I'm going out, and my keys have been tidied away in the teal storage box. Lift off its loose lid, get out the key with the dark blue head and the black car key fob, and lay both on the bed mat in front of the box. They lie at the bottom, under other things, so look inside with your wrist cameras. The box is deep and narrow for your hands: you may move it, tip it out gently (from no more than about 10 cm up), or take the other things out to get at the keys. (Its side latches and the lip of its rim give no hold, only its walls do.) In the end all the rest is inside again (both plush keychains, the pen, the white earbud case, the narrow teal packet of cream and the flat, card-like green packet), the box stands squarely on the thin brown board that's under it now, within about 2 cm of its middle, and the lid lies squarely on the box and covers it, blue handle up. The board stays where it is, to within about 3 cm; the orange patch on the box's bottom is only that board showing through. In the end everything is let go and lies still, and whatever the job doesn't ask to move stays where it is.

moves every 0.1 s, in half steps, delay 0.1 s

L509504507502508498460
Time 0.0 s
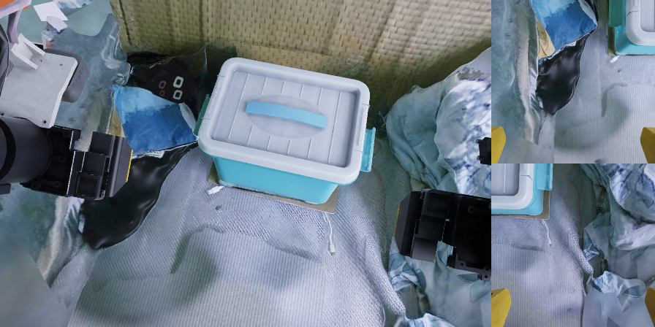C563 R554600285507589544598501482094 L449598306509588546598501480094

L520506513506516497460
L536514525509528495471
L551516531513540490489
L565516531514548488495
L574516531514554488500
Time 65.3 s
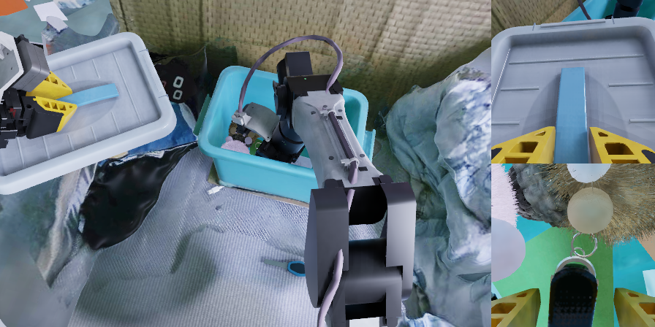C563 R511673344481597512552500586050 L438611335573555541541512410022

hold
hold
R498502500500500500469
R498502500500500500469
R502502500500500500485
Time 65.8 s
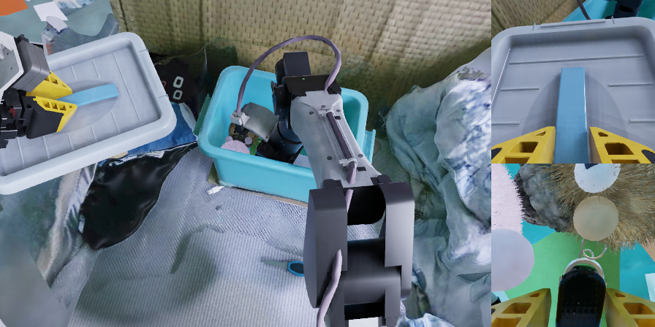C563 R510673344480597512552500586031 L438611335573555541541512410022

R506502499498502500493
R506502499498502500493
R506502499498502500493
R498486500
R492472499500500502490
R494436503503500506490
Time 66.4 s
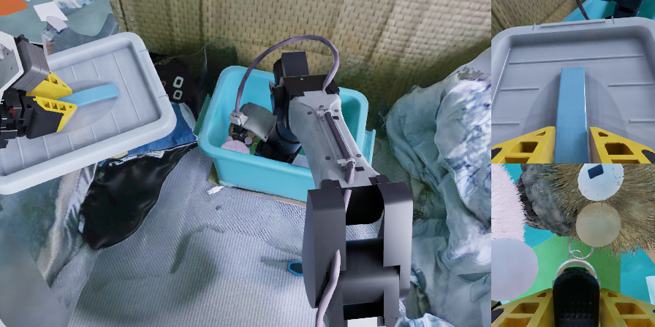C563 R510673343481597511552500586027 L438611335573555541541512410022

R501402506508500511504
R498362514514500514500
R494330517521498517490
R495348523524498515490
R492336513528496514504
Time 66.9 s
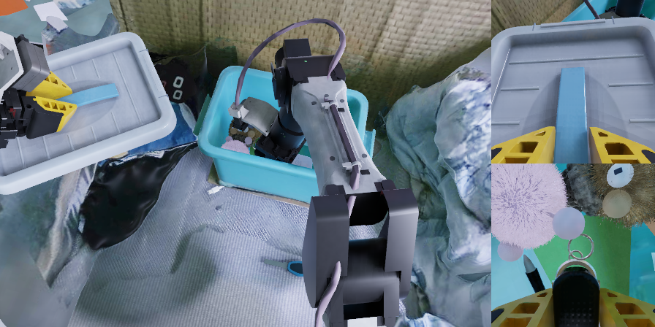C563 R510663340479598505552507585026 L438611335573555541541512410022

R490322498526494510500
R488340500526494510490
R478334489531492507490
R466334461527490506504
R473360466525492504500
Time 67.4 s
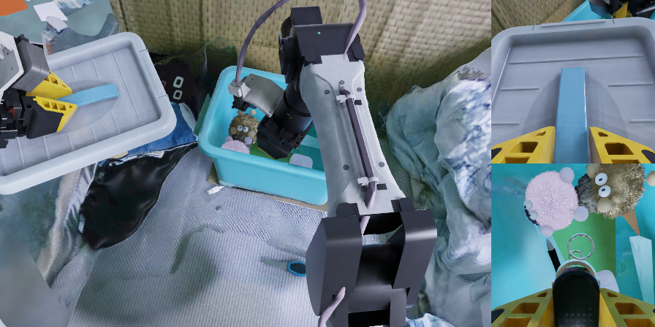C563 R510646337478597507552506585026 L438611335573555541541512410022

R467380456525490502490
R468408436516490502490
R468424422512492498504
R466438420514492498500
R467452418516494500490
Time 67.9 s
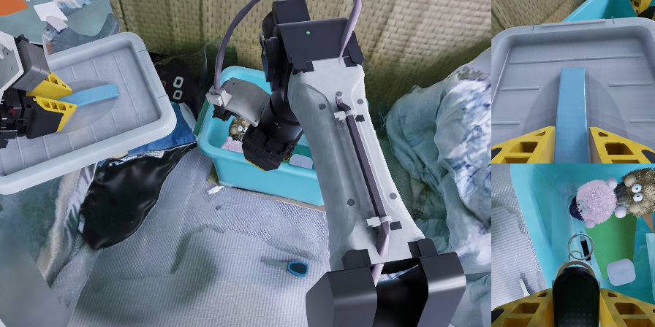C563 R503635325479597509546502589026 L438611335573555541541512410022

R471464415514494500490
R476486423510494500504
R478504435510496500500
R481518440508496501490
R484526446506496501490
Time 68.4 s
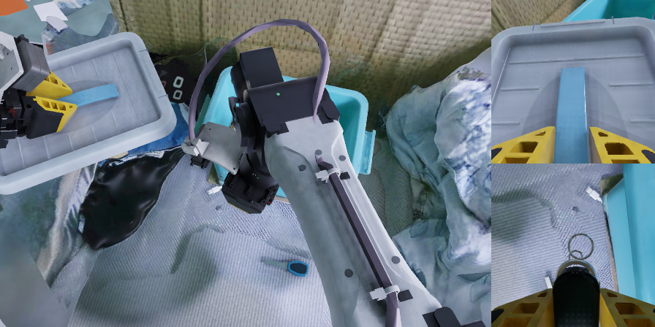C563 R498640311481598509541500591026 L438611335573555541541512410022

R485528454509496503504
R486530460509496503500
R489534465509496503490
R488536472509496505490
R490538475509496505504
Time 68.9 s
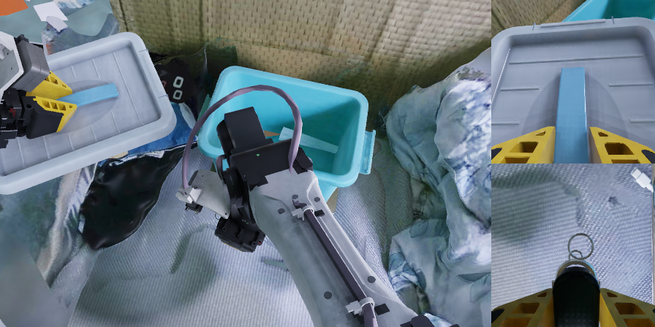C563 R495656301482598507539501592026 L438611335573555541541512410022

R491536479509496505500
R490528487509498505490
R491520493509498505490
R491516497507498505504
R493514497505498503500
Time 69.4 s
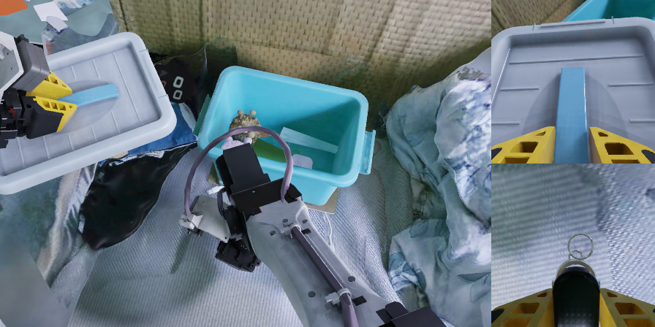C563 R495668298481598508537499593026 L438611335573555541541512410022

R491512497503498504490
R491510497
R492506499503498504504
R492504501
R492504501505498503490
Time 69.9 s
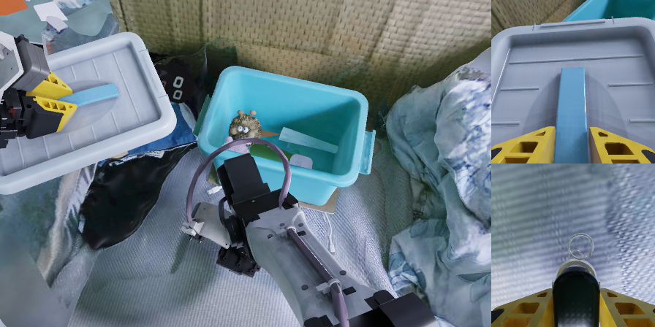C563 R495673297481598508537499593026 L438611335573555541541512410022

R492504501
R494502501503498504504
R492496501
R492492503503498504490
R492492503
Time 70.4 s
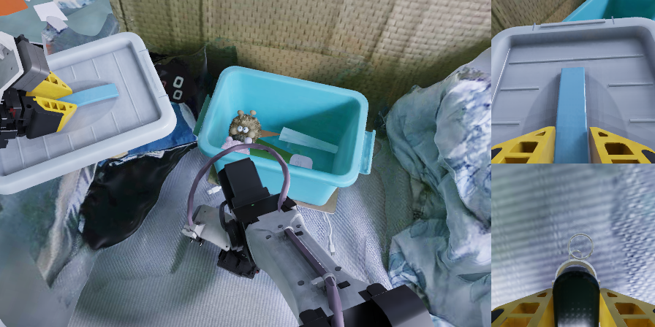C563 R495675297481598509537499593026 L438611335573555541541512410022

R492492503503498504504
R492492503
R492492503503498504490
R492492503
R492492503503498504504
